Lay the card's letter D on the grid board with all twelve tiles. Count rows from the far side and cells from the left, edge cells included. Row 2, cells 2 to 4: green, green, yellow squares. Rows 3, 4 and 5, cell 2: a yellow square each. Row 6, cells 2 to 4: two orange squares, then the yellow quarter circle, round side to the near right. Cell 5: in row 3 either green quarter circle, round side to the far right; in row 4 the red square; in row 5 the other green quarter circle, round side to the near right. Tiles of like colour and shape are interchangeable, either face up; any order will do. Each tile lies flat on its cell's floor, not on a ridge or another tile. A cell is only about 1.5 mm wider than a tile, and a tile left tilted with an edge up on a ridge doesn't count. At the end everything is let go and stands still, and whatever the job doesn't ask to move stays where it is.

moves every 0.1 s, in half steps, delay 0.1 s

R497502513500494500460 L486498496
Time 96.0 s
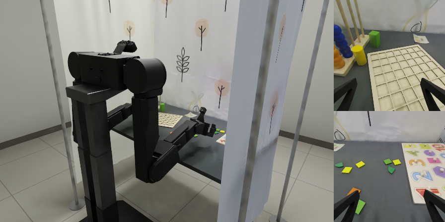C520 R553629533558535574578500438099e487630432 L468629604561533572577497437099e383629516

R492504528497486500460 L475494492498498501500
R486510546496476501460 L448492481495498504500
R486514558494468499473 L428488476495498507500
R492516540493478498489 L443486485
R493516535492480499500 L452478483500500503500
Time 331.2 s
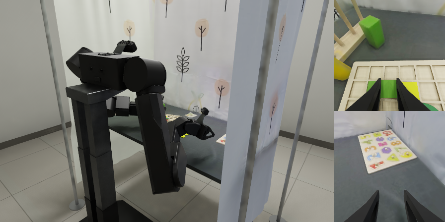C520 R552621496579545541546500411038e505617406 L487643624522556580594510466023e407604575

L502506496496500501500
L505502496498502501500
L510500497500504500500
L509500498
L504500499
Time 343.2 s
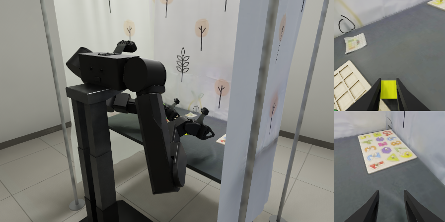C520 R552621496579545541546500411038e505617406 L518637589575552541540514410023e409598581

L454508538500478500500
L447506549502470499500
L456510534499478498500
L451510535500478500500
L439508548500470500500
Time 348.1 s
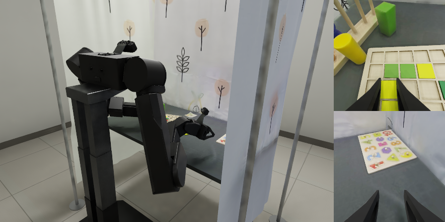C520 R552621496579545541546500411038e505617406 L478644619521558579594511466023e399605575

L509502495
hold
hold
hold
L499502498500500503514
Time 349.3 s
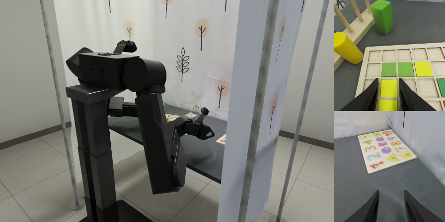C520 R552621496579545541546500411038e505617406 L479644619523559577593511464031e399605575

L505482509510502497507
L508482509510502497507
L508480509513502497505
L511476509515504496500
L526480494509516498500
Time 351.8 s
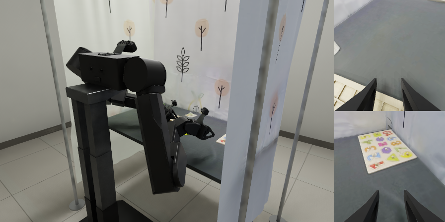C520 R552621496579545541546500411038e505617406 L516640581580560503492515401037e404588589

L543486461501534504500
L539486462503536503500
L536488465503534503500
L534488466501534504500
L535490463501534504500
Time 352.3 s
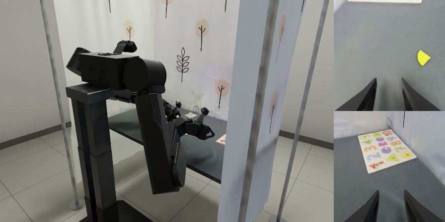C520 R552621496579545541546500411038e505617406 L521640569573564477459513410037e414582591

L536488468503532503500
L530488467502534506500
L527490470504534507500
L529488473505532506500
L527488473505534506500
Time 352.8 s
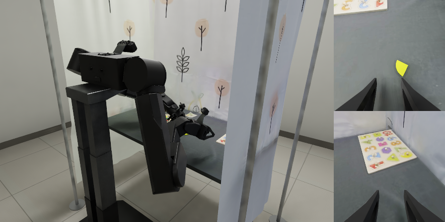C520 R552621496579545541546500411038e505617406 L524640558557568454432508427037e428576590

L525490474504532507500
L525490489504518505500
L522490495507516505500
L512492490508522506500
L521490488507520505500
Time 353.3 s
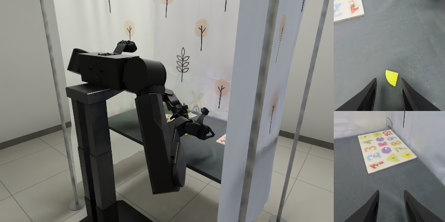C520 R552621496579545541546500411038e505617406 L525640552540572443416503445037e441570587

L524484491503512500500
L517488496507510502500
L509492495507516505500
L515488487507520505500
L522484489506514501500
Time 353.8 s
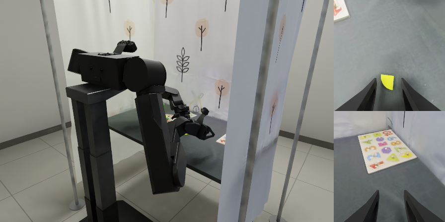C520 R552621496579545541546500411038e505617406 L525641549528574439409500458037e449566584

L517486496507510502500
L510492502509510505500
L514490501507508502500
L519484497
L514488501
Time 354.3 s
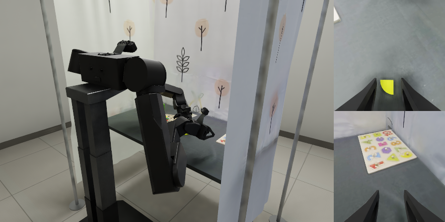C520 R552621496579545541546500411038e505617406 L526640547521577439406498465037e455564580

L511490504
L513488503
L513488503
L511488501
L513488500
L513486500
L513488500
L513488500
L513488500
L513488500
L513488500
L510488499
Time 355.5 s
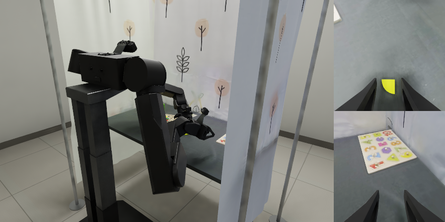C520 R552621496579545541546500411038e505617406 L527640548521577440406498466037e456563580

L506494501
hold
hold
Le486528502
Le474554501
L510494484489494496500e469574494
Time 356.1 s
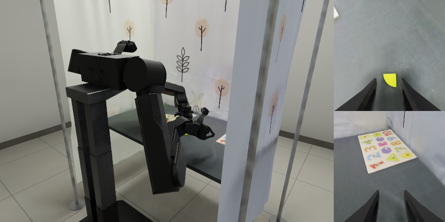C520 R552621496579545541546500411038e505617406 L527638550519581444405500468037e456563579

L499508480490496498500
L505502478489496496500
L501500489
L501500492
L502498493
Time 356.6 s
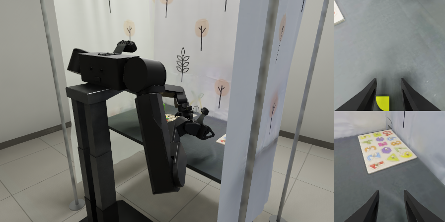C520 R552621496579545541546500411038e505617406 L527639549520579442406500466037e452571579

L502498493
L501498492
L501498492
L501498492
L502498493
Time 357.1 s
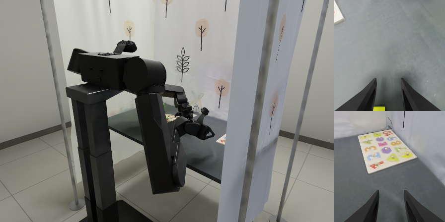C520 R552621496579545541546500411038e505617406 L527639549520579443406500466037e452571579

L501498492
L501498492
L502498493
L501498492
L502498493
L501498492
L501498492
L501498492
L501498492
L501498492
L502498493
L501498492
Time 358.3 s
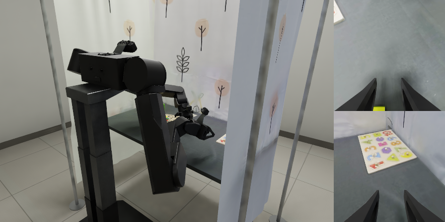C520 R552621496579545541546500411038e505617406 L527639549520579442406500466037e452571579

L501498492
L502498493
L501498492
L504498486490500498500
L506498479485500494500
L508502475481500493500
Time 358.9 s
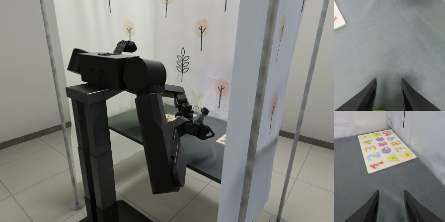C520 R552621496579545541546500411038e505617406 L528638547522576439406500467037e453572579

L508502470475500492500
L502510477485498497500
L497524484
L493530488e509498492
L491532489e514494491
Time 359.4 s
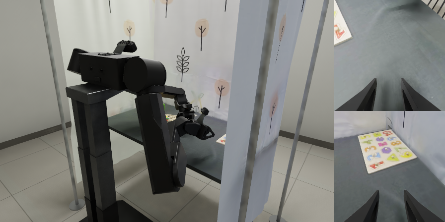C520 R552621496579545541546500411038e505617406 L531637544527567430406502466037e454572577

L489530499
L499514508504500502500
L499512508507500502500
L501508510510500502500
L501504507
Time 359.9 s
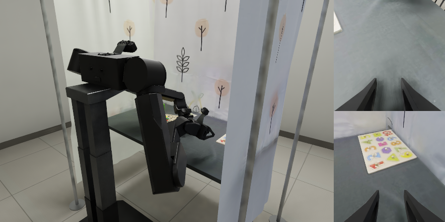C520 R552621496579545541546500411038e505617406 L528643543524569432406500466037e456572576

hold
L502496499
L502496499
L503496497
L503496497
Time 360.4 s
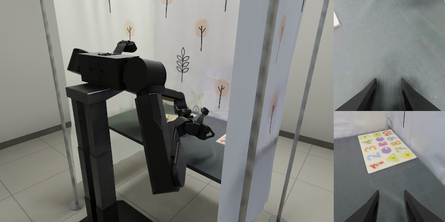C520 R552621496579545541546500411038e505617406 L528644544524571434406500466037e456572576

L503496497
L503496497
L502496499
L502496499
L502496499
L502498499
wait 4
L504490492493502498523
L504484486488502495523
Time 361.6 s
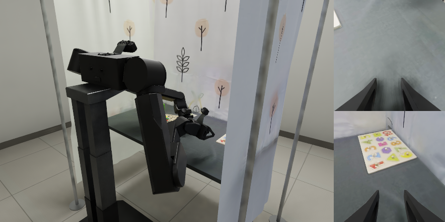C520 R552621496579545541546500411038e505617406 L529643544524569432406500466042e456571576

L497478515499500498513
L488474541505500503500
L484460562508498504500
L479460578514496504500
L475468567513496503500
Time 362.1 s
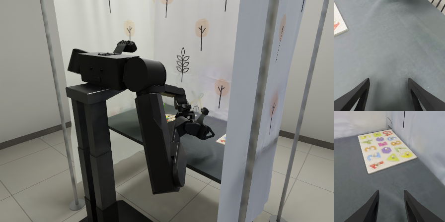C520 R552621496579545541546500411038e505617406 L528637549522571434405499467059e455566579

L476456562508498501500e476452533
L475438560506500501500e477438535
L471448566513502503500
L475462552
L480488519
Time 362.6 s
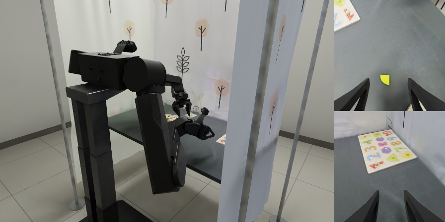C520 R552621496579545541546500411038e505617406 L524625564523576440406501466059e451555586

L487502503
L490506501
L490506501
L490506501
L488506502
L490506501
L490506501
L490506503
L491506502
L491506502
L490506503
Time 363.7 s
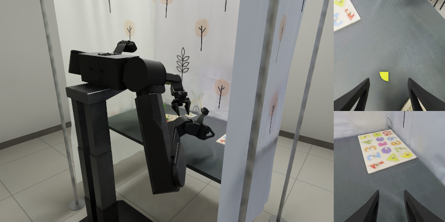C520 R552621496579545541546500411038e505617406 L523623565522576439406501466059e450554587

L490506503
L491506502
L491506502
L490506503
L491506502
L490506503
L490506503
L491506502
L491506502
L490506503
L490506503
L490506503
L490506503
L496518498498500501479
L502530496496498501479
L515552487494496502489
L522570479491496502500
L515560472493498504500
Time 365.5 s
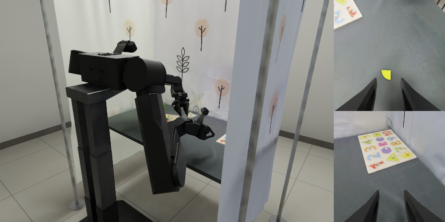C520 R552621496579545541546500411038e505617406 L524628566524574438406501465037e452555585

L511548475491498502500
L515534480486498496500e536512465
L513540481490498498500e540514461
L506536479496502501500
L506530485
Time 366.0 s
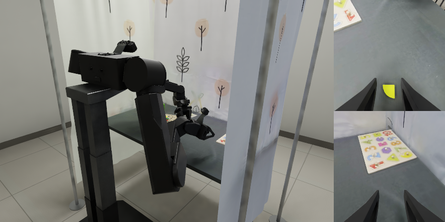C520 R552621496579545541546500411038e505617406 L528635560526568431406501465037e461558577

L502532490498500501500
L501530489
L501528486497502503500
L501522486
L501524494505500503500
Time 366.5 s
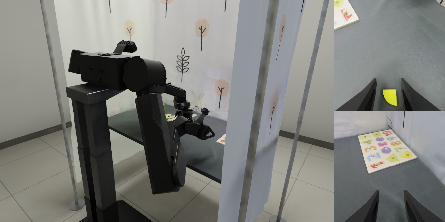C520 R552621496579545541546500411038e505617406 L529639559525566429406501467037e465560572

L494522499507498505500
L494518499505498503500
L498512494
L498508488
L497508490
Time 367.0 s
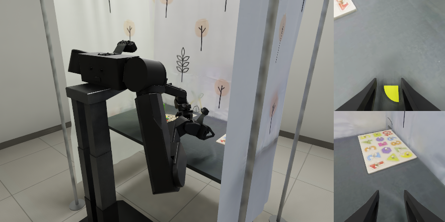C520 R552621496579545541546500411038e505617406 L529642561524572434406501467037e466560571

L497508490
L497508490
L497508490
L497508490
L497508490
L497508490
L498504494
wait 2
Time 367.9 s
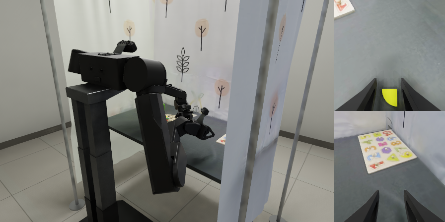C520 R552621496579545541546500411038e505617406 L529643559523571433406500467037e466561571

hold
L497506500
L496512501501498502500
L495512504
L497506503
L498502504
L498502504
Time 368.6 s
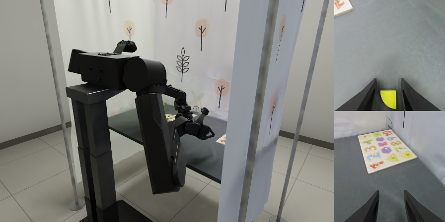C520 R552621496579545541546500411038e505617406 L529644559523571434406500467037e466562571

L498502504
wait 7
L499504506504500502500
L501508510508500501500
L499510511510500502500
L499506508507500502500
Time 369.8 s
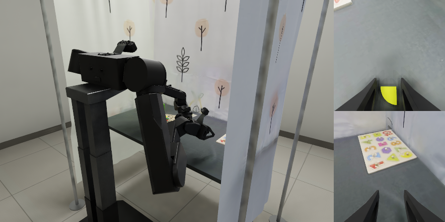C520 R552621496579545541546500411038e505617406 L528646561523574436406500466037e466562571

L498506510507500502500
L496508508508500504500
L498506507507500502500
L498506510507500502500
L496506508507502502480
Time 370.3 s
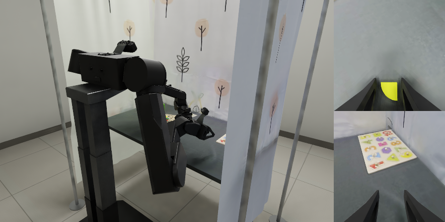C520 R552621496579545541546500411038e505617406 L528647562522577440406500466038e465562571

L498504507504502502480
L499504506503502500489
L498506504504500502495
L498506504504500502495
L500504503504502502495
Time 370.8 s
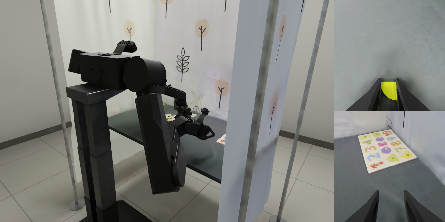C520 R552621496579545541546500411038e505617406 L528647562522577440406500466023e465562571

L502496493496502498505
L505490488492502496500
L509478477481500493500
L512468467474500491500
L513466468474494488500
